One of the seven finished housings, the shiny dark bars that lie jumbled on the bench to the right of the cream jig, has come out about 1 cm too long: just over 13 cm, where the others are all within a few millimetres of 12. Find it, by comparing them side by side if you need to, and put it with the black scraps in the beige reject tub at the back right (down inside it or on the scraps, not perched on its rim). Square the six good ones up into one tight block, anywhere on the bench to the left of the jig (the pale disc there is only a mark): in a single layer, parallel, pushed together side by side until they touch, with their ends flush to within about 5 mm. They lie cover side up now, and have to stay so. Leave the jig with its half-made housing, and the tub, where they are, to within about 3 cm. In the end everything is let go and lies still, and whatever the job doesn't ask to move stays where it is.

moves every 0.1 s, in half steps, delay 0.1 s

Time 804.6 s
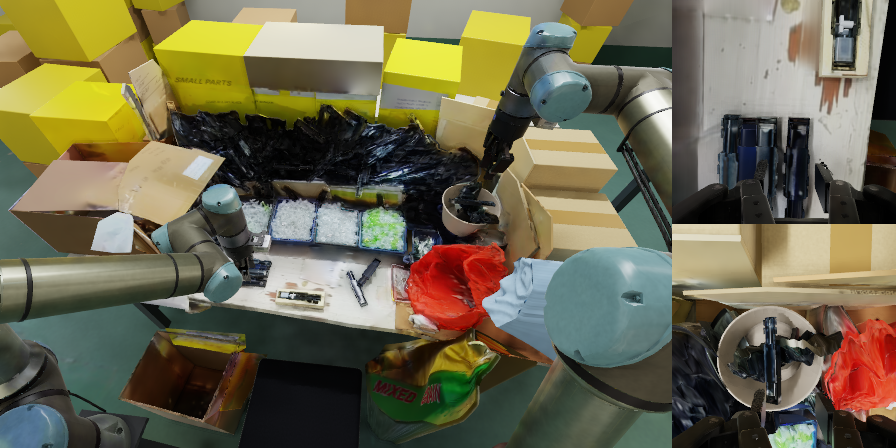C550 R595634407500600500490500401043 L438703375500600500497499400042

L607494534496468503500
L621494535496462503500
L633496531496458503500
L644498528497454505500
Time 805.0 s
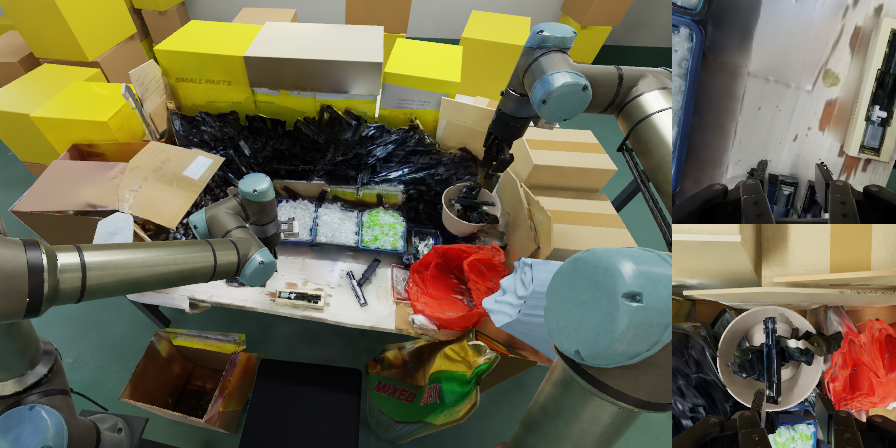C550 R595634407500600500490500401043 L458701381499600498520498402042

L649500523497454505500
L652504516499452506500
L651508508499452506500
L646512501497452507500
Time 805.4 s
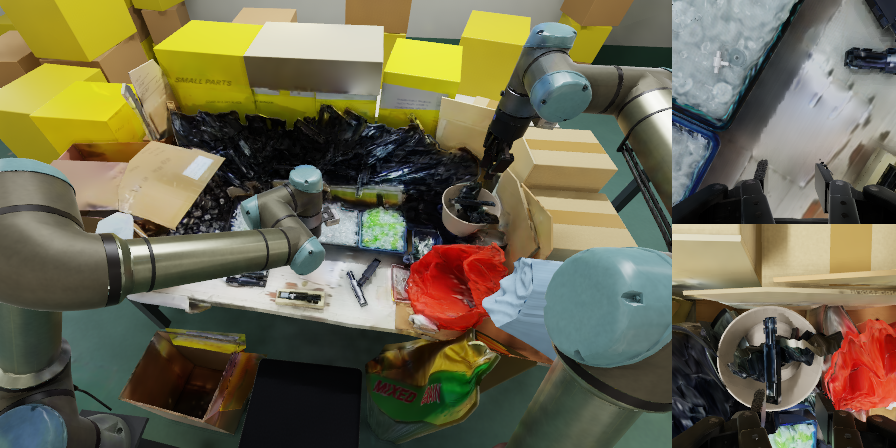C550 R595634407500600500490500401043 L489701385496600496551498414042

L639514494497454507500
L630516487499454506500
L618518481501458506500
L604518479501462506500
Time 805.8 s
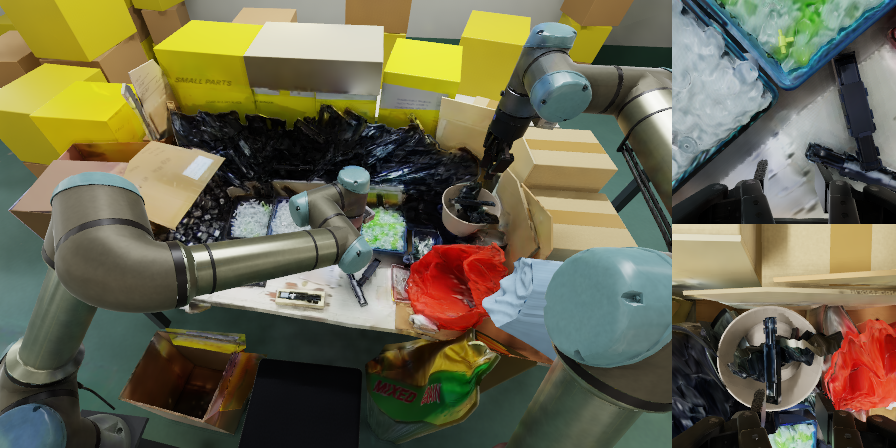C550 R595634407500600500490500401043 L509703383494600494571500429042

L588518480499468506500
L570516481499474504500
L550514484499482504500
L531510489500488502500
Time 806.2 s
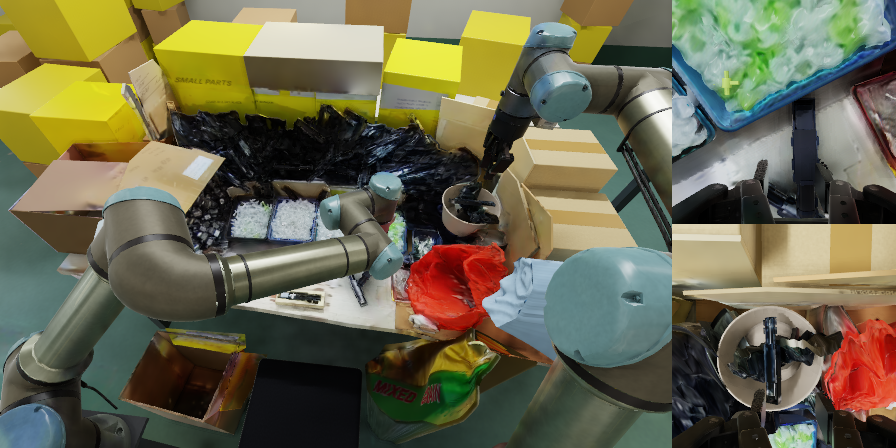C550 R595634407500600500490500401043 L523705380493599493582502442042

L513506494
L502506498
L498506498
hold
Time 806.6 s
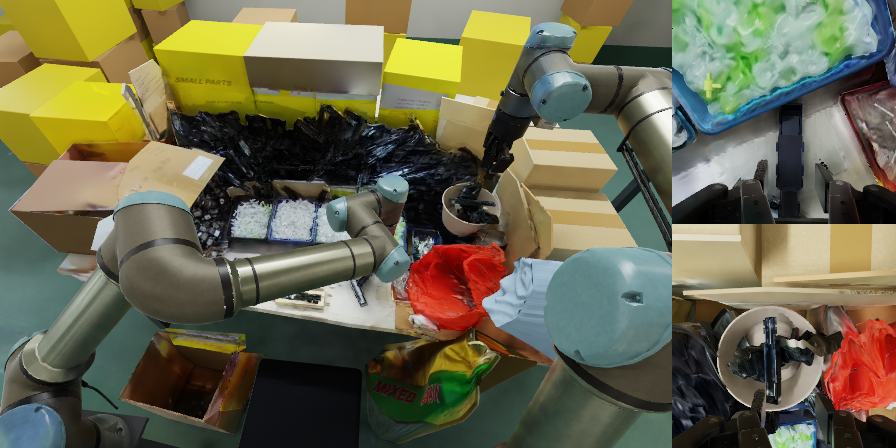C550 R595634407500600500490500401043 L525705379493599493583502445042

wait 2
L498512500
L496522501498500502500
L496524501
L496522501
L498518500
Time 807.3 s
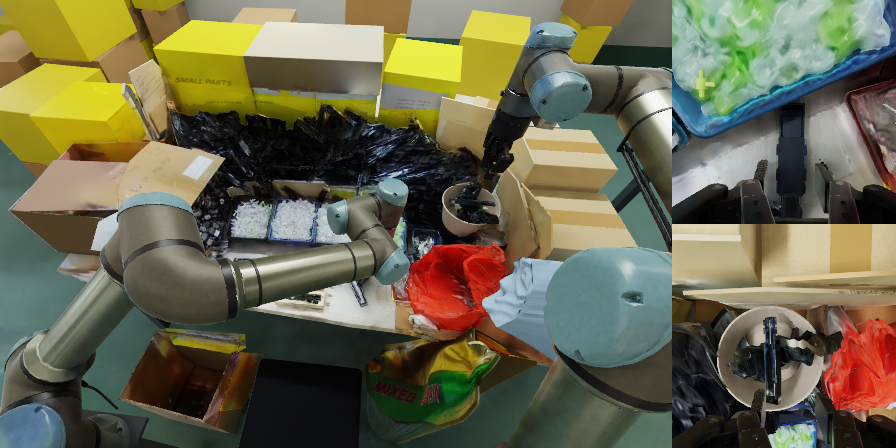C550 R595634407500600500490500401043 L524709379492599492583503445042

L496520501
L496518501
L498510500498500500460
L498506500498500500460
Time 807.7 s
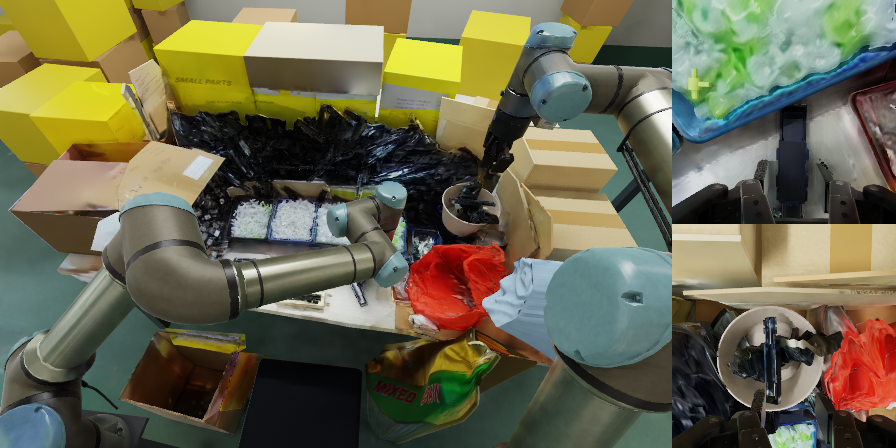C550 R595634407500600500490500401043 L524711379492599492583503444032

L498502500498500500460
L500502500500500500475
L500502500500500500482
L500500502500500500482
